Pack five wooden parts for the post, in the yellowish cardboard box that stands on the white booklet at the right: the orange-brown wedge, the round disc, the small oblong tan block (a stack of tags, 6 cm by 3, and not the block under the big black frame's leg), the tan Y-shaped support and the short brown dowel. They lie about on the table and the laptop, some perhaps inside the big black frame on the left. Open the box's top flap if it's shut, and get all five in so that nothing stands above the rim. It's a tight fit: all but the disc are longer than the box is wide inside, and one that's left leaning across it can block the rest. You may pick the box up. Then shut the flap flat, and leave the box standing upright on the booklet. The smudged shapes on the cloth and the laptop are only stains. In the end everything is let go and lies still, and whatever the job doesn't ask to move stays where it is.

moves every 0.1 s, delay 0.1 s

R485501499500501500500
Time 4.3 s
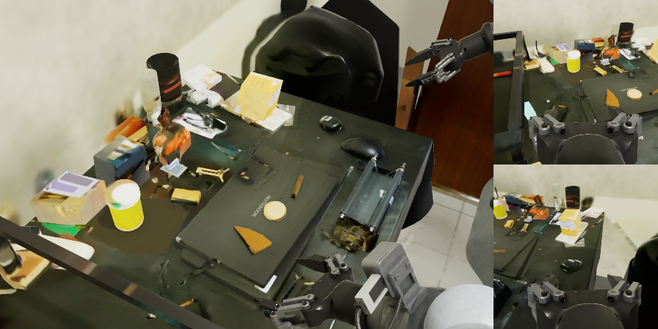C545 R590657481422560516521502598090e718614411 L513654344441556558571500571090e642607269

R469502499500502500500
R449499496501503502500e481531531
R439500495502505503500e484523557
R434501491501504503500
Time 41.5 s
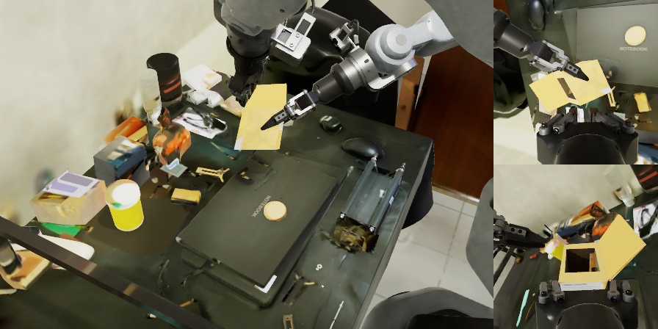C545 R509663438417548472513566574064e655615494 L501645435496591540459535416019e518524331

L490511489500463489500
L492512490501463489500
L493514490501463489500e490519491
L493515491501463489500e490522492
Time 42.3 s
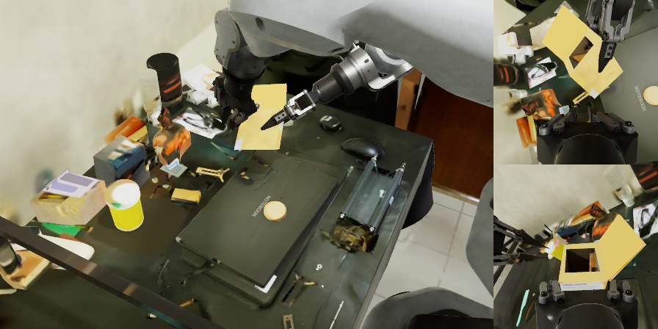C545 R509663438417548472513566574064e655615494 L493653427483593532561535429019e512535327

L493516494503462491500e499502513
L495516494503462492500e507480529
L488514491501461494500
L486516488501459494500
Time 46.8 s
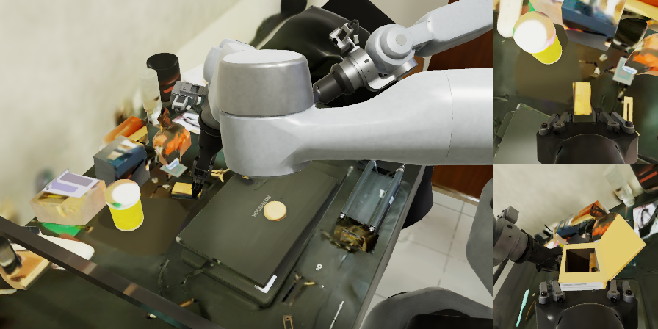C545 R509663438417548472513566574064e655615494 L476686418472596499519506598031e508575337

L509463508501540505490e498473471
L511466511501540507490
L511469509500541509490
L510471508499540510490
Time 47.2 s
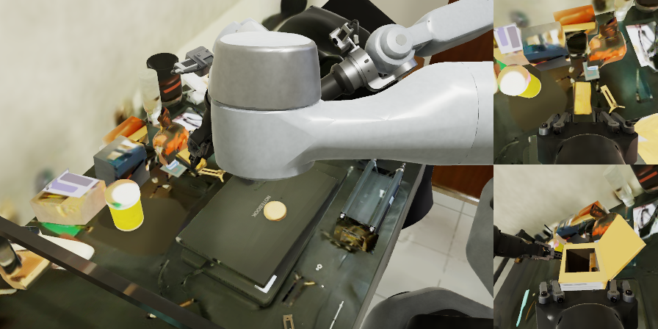C545 R509663438417548472513566574064e655615494 L478671422468593518569509572031e507564326

L510473506498539511490e504461487
L510474507498538512490e506455492
L507474504497538515490
L508476504496537515490
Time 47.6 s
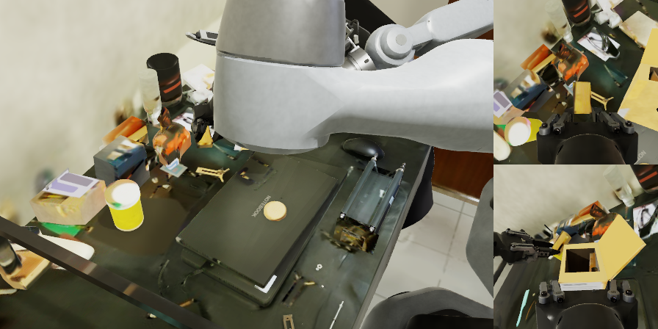C545 R509663438417548472513566574064e655615494 L482660426468588535594525523031e509551321

L508477504495536516490e512455502
L506476505496536517490e515449508
L506476504494536518490
L506478502493535518490
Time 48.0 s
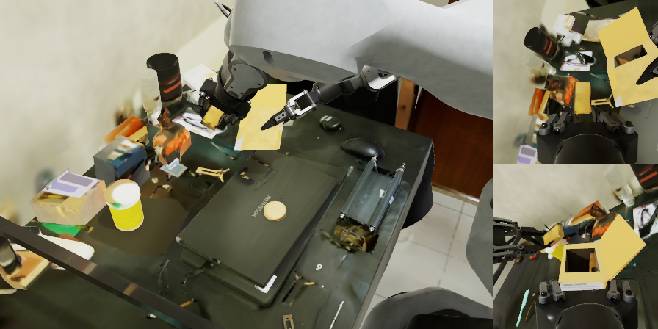C545 R509663438417548472513566574064e655615494 L485650429470582548583547471031e513535320

L507477506494535518490
L506478505494534518490
L505478505493534519490
L505478505493534519490
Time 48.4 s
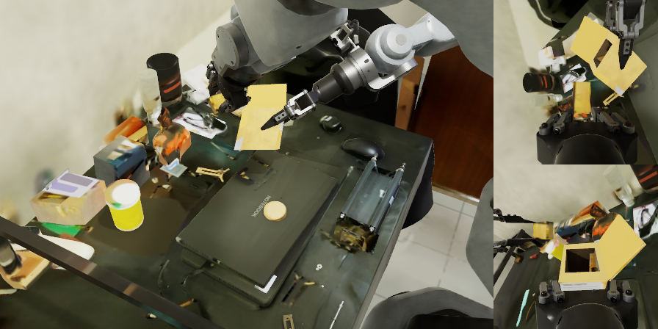C545 R509663438417548472513566574064e655615494 L488642432475580555549560436031e518524322

L506478507493534518490
L505478507494533518490
L506478510494534518490e510486504
L508480512494534518490e507490505
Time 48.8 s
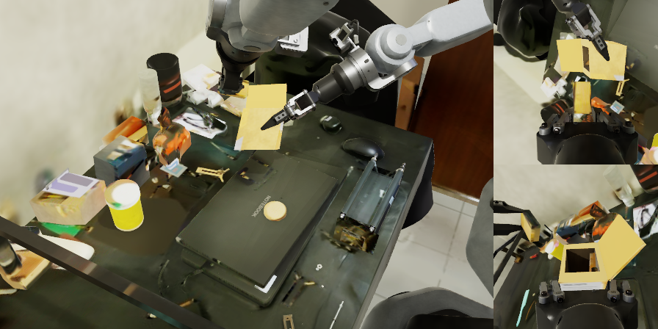C545 R509663438417548472513566574064e655615494 L492633435485580559487557419031e524514326

L511487518496534517490
L515493521497534516490
L516503520497535516490
L517510521497535516490
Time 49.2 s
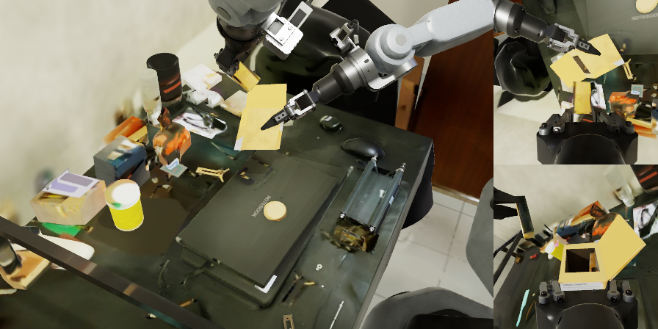C545 R509663438417548472513566574064e655615494 L498629442495581559435542437031e526512330

L517516520498535515490
L518517521499535514490e489518523
L516521521501535513490e487523522
L519524524502535512490
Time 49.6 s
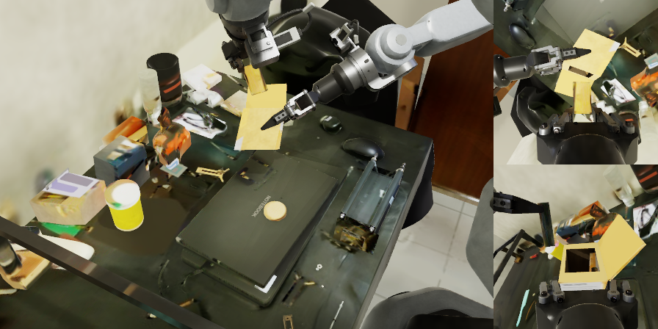C545 R509663438417548472513566574064e655615494 L504634448506583556407525473031e524515339

L512527516501523508490
L507527510501512504490e488524511
L501517503501504502490e490517501
L501505502
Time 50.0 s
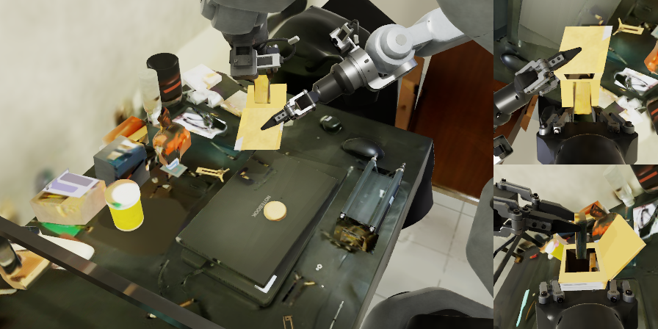C545 R509663438417548472513566574064e655615494 L510645455516583554401513509031e520524348

L499498502
L499498502
L499498502
L499498501
L499498501
L499498501
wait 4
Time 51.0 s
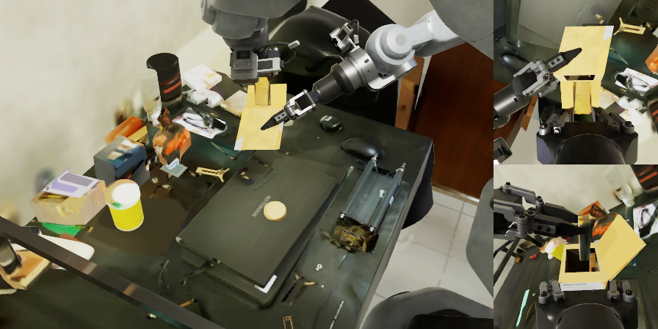C545 R509663438417548472513566574064e655615494 L510646455516582554401513509031e519526347

hold
L500501500
L500502500500501500490
L500508495
L499514489e491513489
L500519484e489515486
L502519485
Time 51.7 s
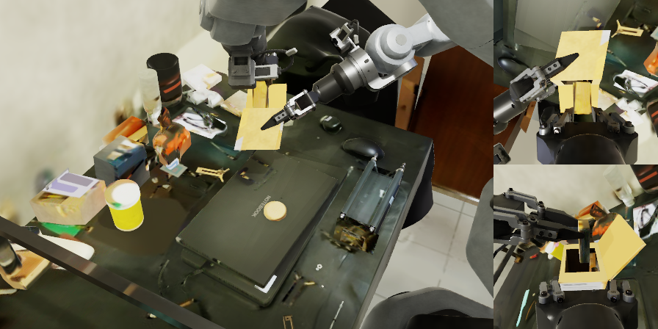C545 R509663438417548472513566574064e655615494 L509648453515582555401512510031e517528345

L503518486
L501519484
L501513489
L502506495
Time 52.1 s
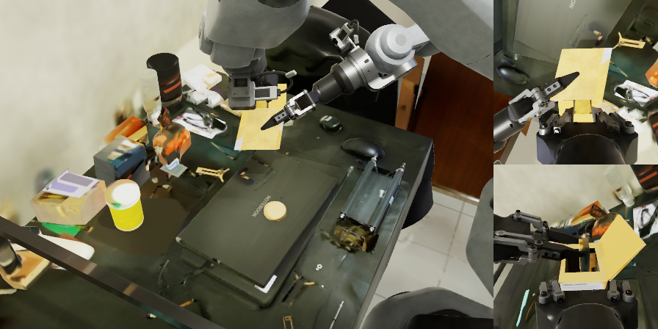C545 R509663438417548472513566574064e655615494 L509654448516582555401512510031e515531342

L501502499
L501502499
L500502499
L500502499
L501502499
L501502499
L501502499
L500502499
L501502499
L501502499
L501502499
L501502499500500500514
L501502499500500500508
L500501499499500499507
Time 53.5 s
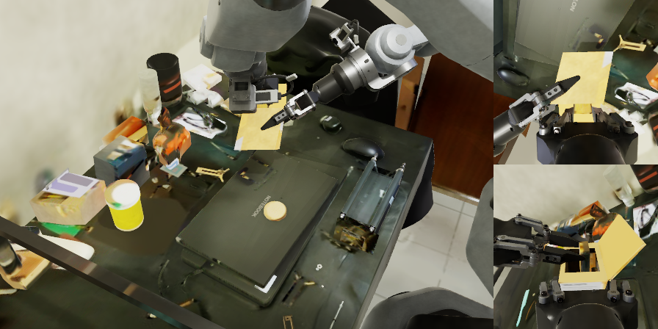C545 R509663438417548472513566574064e655615494 L510655448516582555401512510035e515531342

hold
hold
L501502500
L499486499
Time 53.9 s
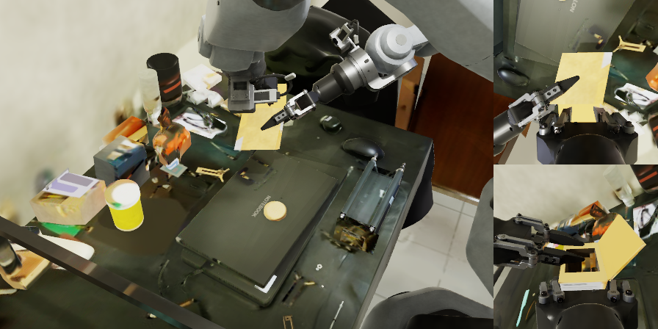C545 R509663438417548472513566574064e655615494 L509655447516582554401513510039e515531342

L496469500
L471473498499487500500
L451489494498474499500
L450508488496468497500
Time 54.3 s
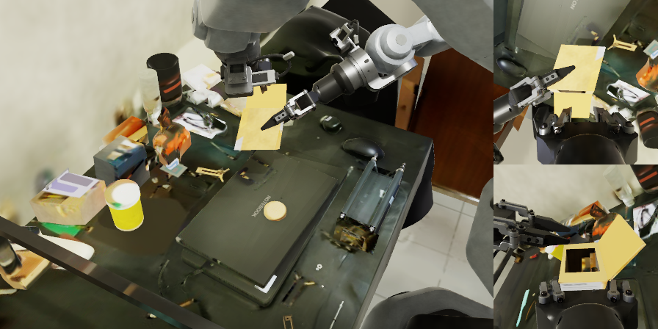C545 R509663438417548472513566574064e655615494 L505647447513583554401514503039e517527339

L456517489495467496500
L466528491492467493500
L471532493490467490500
L479537497487467489500
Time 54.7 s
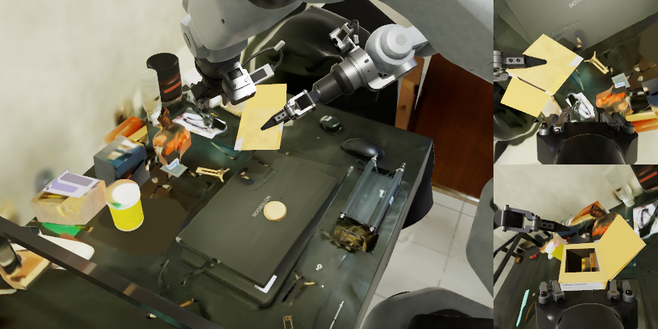C545 R509663438417548472513566574064e655615494 L486653442493587549413519454039e515531338

L481541497483467488500
L485545499480467489500
L482548500478467490500e503561556
L489542502483477493500e503563541
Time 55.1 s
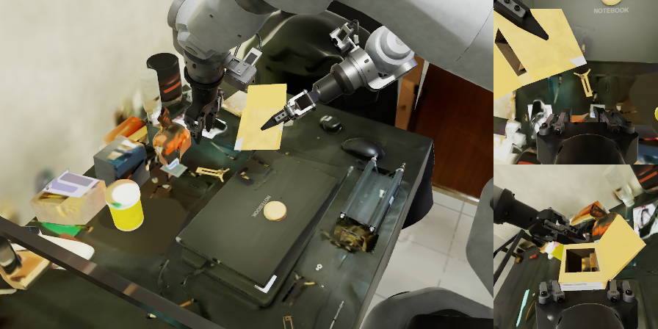C545 R509663438417548472513566574064e655615494 L479672438492598516456511411039e515544358

L493535505490484496500
L496518503495492499500
L498505504
L497499501
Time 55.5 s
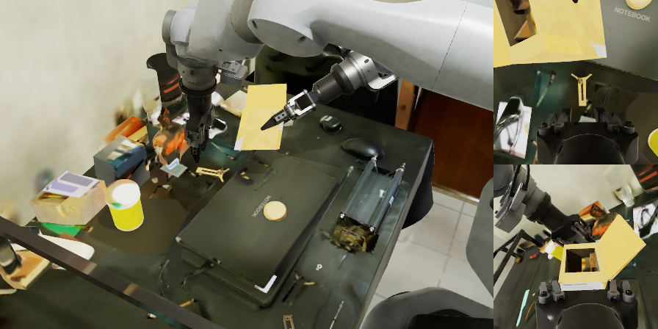C545 R509663438417548472513566574064e655615494 L477684439496600501474500403039e516561369

Le498503497
hold
hold
hold
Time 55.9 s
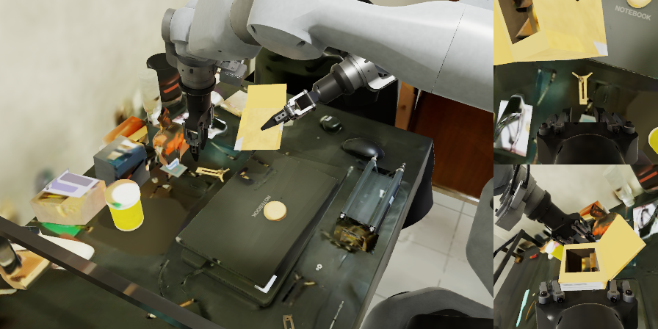C545 R509663438417548472513566574064e655615494 L477684440496600501474500403039e516562369

hold
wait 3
L501510498500500500490
L502521497500500500490
L503525497500500499493
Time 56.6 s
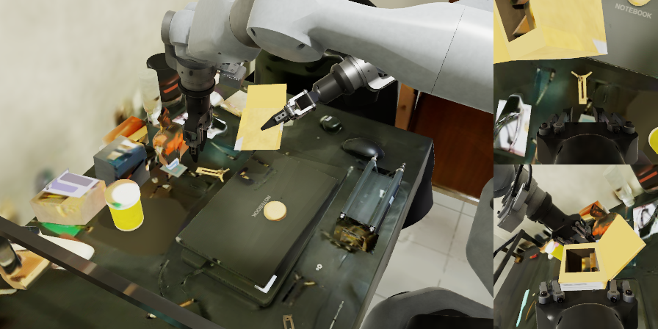C545 R509663438417548472513566574064e655615494 L476684439495600501474500403037e516563369

L502522498e498523496
L501514501e498519495
L503510502
L500505502
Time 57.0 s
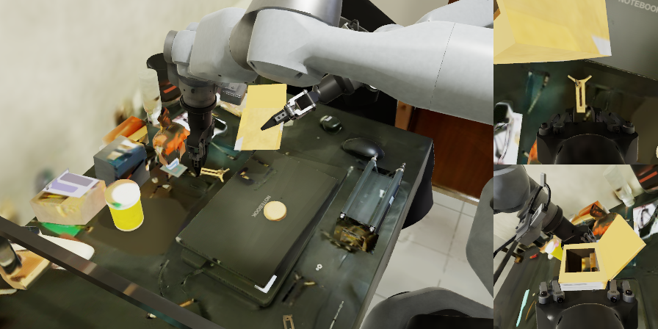C545 R509663438417548472513566574064e655615494 L477694438496600501474500403030e516571368

L500503502
L501502502
L502501502e499503497
L502500502e499503497
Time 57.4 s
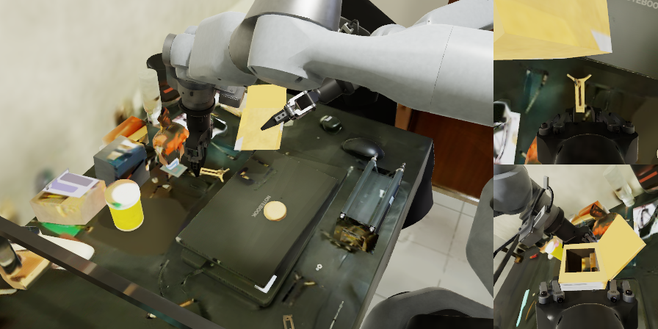C545 R509663438417548472513566574064e655615494 L476695438496600501475500403030e516572368

L503500502
hold
hold
hold
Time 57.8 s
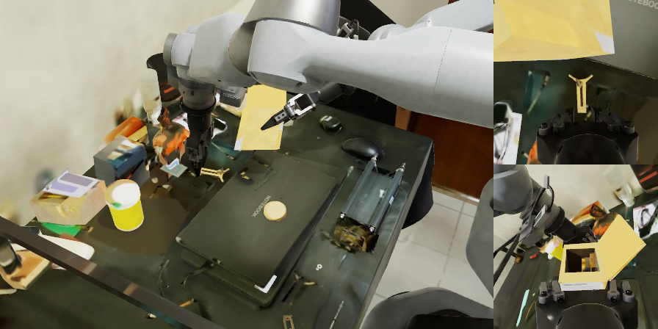C545 R509663438417548472513566574064e655615494 L477695438496600501474500403030e515573368

L501500500500500500470
L500500500500500500470
L500500500500500500480
L500500500500500500486
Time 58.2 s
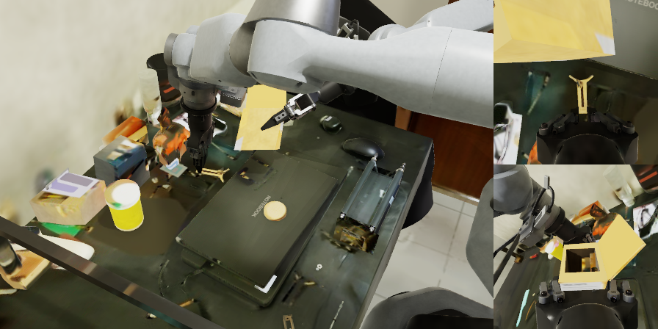C545 R509663438417548472513566574064e655615494 L477695438496600501474500403014e515573368

L500500500500500500486
L500500500500500500486
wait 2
L500485500
L500470500
L500450505508509502490
L503441506515518503490
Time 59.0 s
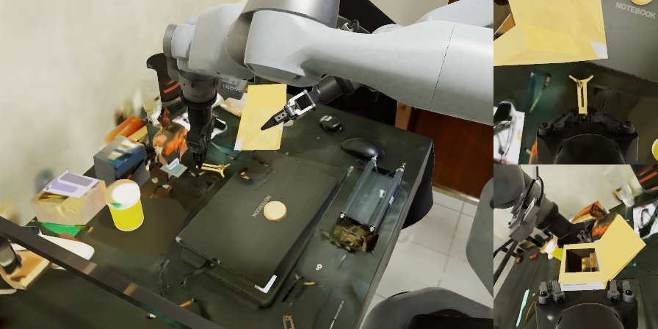C545 R509663438417548472513566574064e655615494 L477688438496600503472501404014e514567364

L507439503518523504490e484456438
L512442505518525505490e490466438
L516445506519526506490
L514446506519527507490
